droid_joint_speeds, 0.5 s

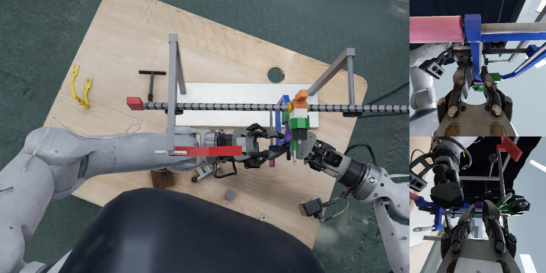R joints -61 -34 43 -87 -128 20 -57, 372 -120 266, 13 99 -4, -1 5 100, 17. L joints 48 -77 -1 -56 -128 6 -56, 378 -109 206, 37 -89 28, 92 39 0, 15. Camera 193 9 1092, 15 6 -99, 37 -93 0

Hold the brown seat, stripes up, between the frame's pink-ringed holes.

[0.00, 0.00, 0.00, 0.00, 0.00, 0.00, 0.01, 0.80, 0.00, 0.00, 0.00, 0.00, 0.01, 0.00, 0.00, 0.79]
